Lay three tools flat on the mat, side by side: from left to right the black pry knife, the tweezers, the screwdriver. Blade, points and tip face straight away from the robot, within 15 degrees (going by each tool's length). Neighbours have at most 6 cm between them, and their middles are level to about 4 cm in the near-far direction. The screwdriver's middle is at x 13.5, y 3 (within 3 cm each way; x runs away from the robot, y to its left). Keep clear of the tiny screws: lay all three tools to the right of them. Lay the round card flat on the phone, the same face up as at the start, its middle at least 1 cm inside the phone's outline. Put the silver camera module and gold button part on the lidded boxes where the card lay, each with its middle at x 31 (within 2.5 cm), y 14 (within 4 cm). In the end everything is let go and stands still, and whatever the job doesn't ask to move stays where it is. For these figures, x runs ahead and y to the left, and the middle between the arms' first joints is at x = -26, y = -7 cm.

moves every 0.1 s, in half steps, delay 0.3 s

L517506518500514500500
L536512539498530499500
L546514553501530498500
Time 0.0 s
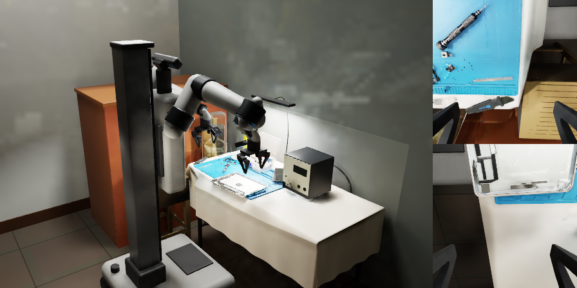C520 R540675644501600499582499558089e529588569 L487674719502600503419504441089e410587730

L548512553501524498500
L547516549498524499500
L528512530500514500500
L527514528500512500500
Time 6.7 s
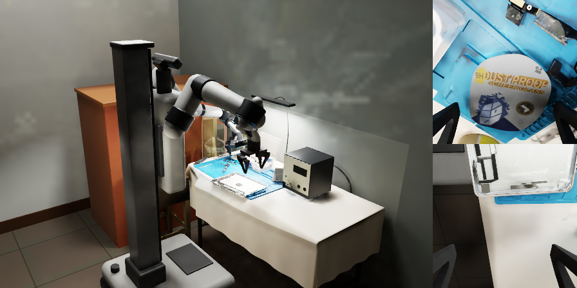C520 R540675644501600499582499558089e529588569 L530705762509600498403509524089e460619722

L499510497
L499512496
L497512497
L497512497
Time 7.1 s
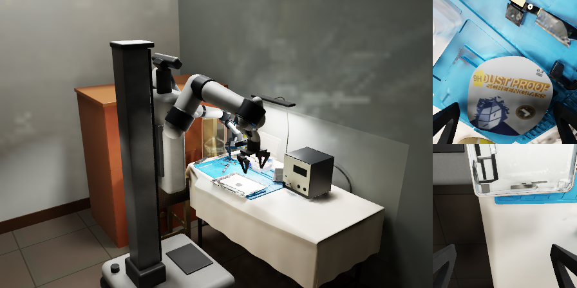C520 R540675644501600499582499558089e529588569 L531706762509600498403509524089e461620722

L500500500
L500500500500500500500
hold
hold
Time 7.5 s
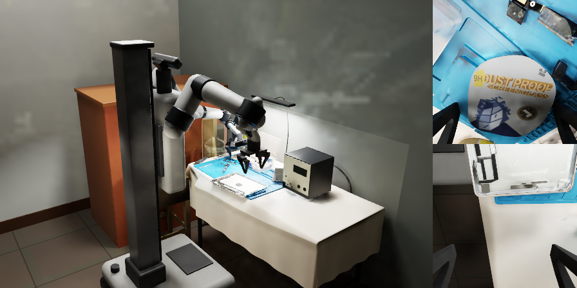C520 R540675644501600499582499558089e529588569 L531707762509600498404510525089e462621721

L497502501500498500495
L497502501500498500495
L499500502500500500495
L501500503500500500495
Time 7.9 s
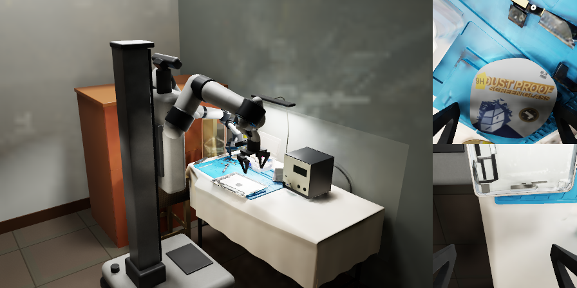C520 R540675644501600499582499558089e529588569 L531707762509600498404509525088e462621721

L500502500500500500495
L500502494500502500495
L499502497500500500495
L499502504500498500495
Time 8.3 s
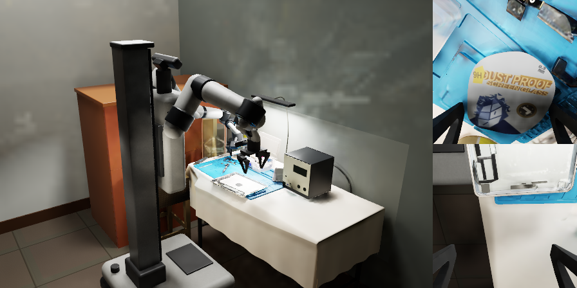C520 R540675644501600499582499558089e529588569 L531707763510600499404510524080e462621721

L498502506500498500495
L498502499500500500495
L499502497501500503495
L498500499500500500495
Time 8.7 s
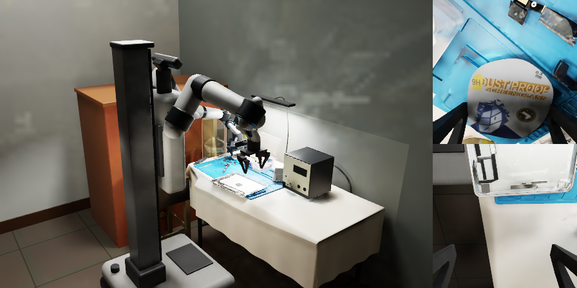C520 R540675644501600499582499558089e529588569 L531707762510600498404510525073e462621721

L499502502500500500509
hold
hold
hold
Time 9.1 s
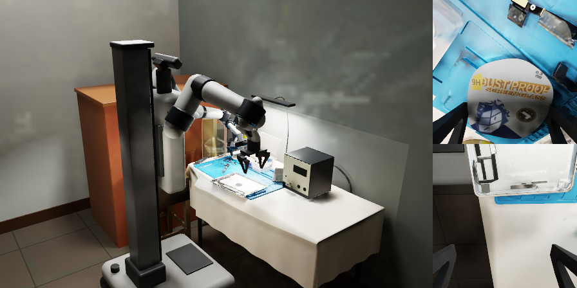C520 R540675644501600499582499558089e529588569 L531707762509600498404510525073e462621721

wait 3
L498498499
L498494499
L495490503
L495484509
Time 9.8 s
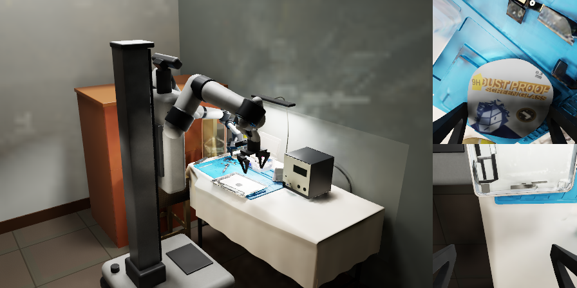C520 R540675644501600499582499558089e529588569 L531707762509600498404509525073e462621721

L489470513
L488460511
L470450501505500497500
L453450489508500496500
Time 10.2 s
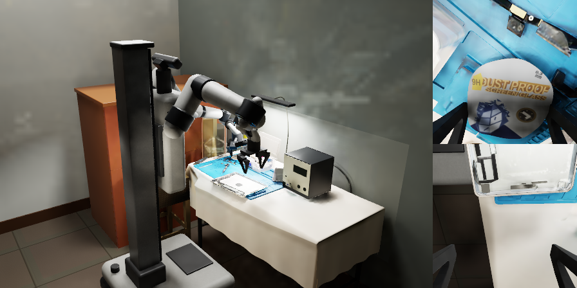C520 R540675644501600499582499558089e529588569 L530706760509600496404510526073e459619723

L449468494
L446482493507498498500
L450490467505500497500
L449492450503504497500
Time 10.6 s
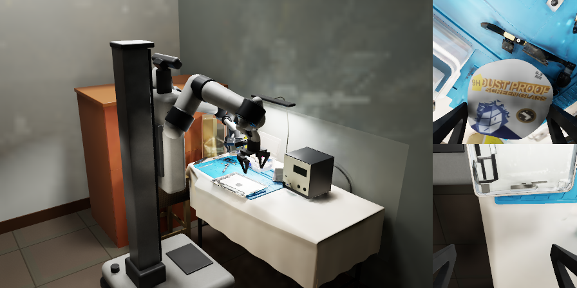C520 R540675644501600499582499558089e529588569 L526699755511599498405512528073e445613729

L468492477
L481492473503500497500
L498492449504500495500
L497496425504504495500
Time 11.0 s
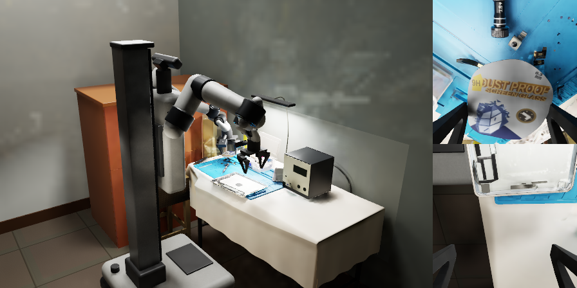C520 R540675644501600499582499558089e529588569 L516698748512599501405511530073e433608732

L498496460
L510496470
L524496459505500497500
L535496431504506495500
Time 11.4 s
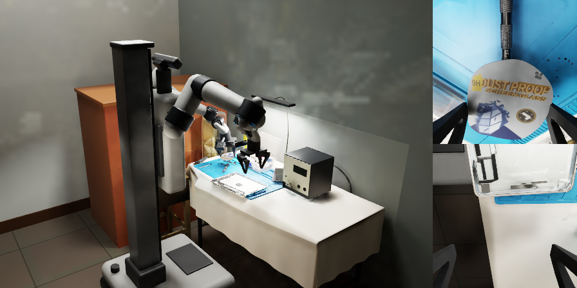C520 R540675644501600499582499558089e529588569 L515698736514599502406513531073e429606732

L525496449501506496500
L525496462
L529498455505502497500
L541496431504506495500
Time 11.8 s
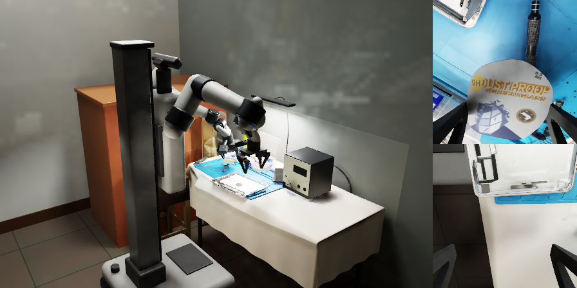C520 R540675644501600499582499558089e529588569 L520697727518598504407515533073e431608732

L527494450
L528496461503502499500
L531498455504502499500
L542496434503504497500
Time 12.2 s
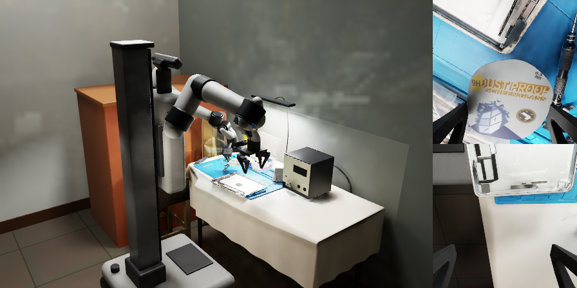C520 R540675644501600499582499558089e529588569 L526697718520598506408517535073e435611731

L526498458
L526500460503502499500
L532500454505502497500
L542498434503504497500
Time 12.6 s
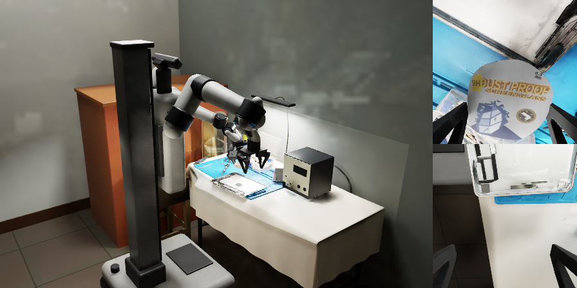C520 R540675644501600499582499558089e529588569 L533696709522597508409517537073e441614729

L526498458
L529498469503502499500
L540500469505502497500
L554496450503504497500
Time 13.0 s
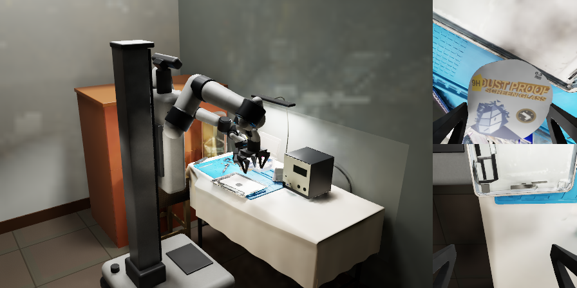C520 R540675644501600499582499558089e529588569 L540695699524597509410519539073e448617726

L533496462
L534496486503502499500
L541498503
L547492498503502497500
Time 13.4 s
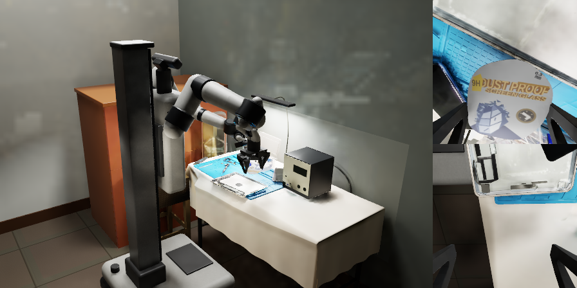C520 R540675644501600499582499558089e529588569 L548695691526596511411519542073e455620721

L539490490
L525494495
L522494505503502499500
L519496506505502497500
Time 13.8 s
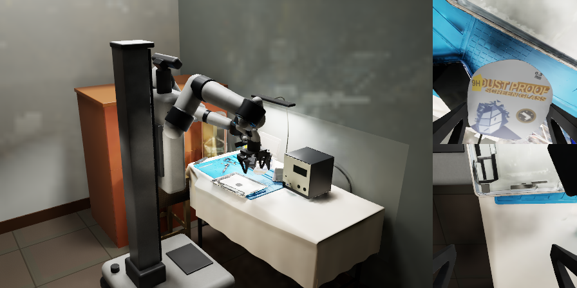C520 R540675644501600499582499558089e529588569 L556695690527596512411519542073e461621718

L517494507
L515492507
L514494509503502499500
L514494509
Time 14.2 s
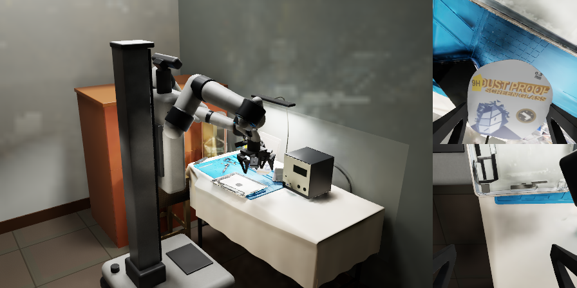C520 R540675644501600499582499558089e529588569 L559695690527595514412519543073e464621716

L513494506
L513492506501502496500
L509494505
L505496504
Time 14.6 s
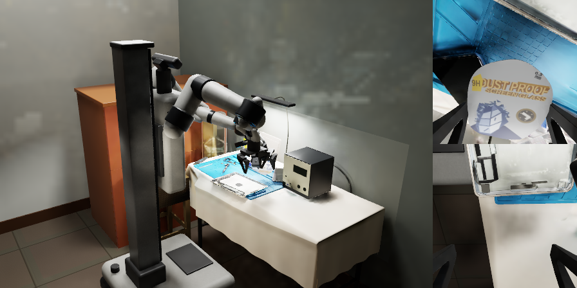C520 R540675644501600499582499558089e529588569 L562695691527595515412519544073e466621715

L503496503
L503496503
L503496505
L503496505
